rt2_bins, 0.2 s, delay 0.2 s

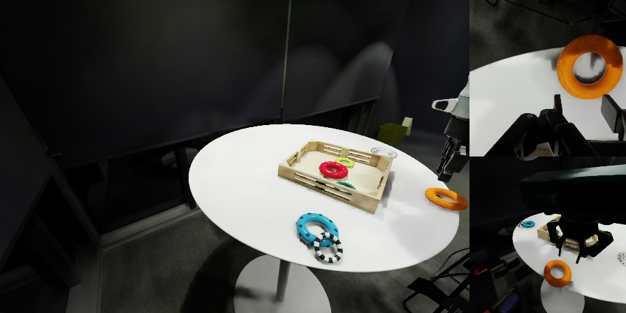R 382 -178 73, -2 2 -100, -34 94 3, 47. Camera 279 552 403, 77 -42 -48, -49 -87 -4

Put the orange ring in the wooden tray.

0 124 125 126 128 128 129 120
